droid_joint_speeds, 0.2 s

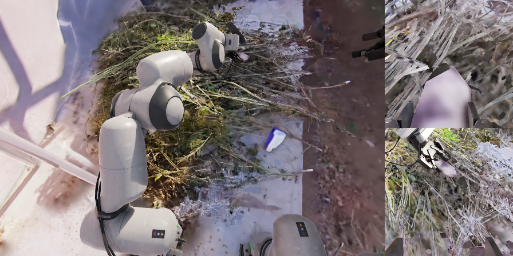R joints 104 -45 -108 -79 5 109 -80, 688 -382 422, 34 67 -66, 89 -46 0, 89. L joints 8 53 -27 -76 -9 158 57, 856 7 187, 48 -44 -76, -77 -62 -13, 64. Camera 70 -1 923, 41 19 -89, 21 -97 -11

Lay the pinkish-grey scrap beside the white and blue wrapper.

[0.00, 0.00, 0.00, 0.00, 0.00, 0.00, 0.00, 0.00, -0.03, -0.74, 0.03, -1.08, -0.13, 0.42, -0.43, 0.73]
